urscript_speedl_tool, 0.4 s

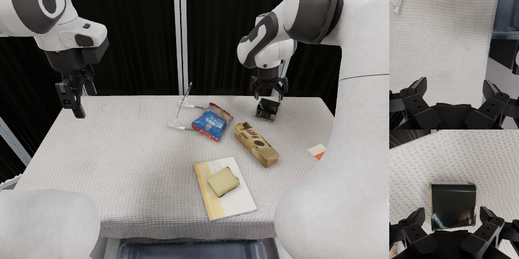R 295 588 805, 18 98 -8, 89 -20 -41, 85. L -273 353 473, -2 100 0, 2 0 -100, 85. Camera 669, -1 69 73, 100 2 0

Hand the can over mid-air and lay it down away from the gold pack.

speedl(in_tool([0.000, -0.001, 0.000, 0.00, 0.00, -0.01]), a=5) # right
rq_move(0) # right
speedl(in_tool([0.000, 0.000, 0.000, 0.00, 0.00, 0.00]), a=5) # left
rq_move(0) # left
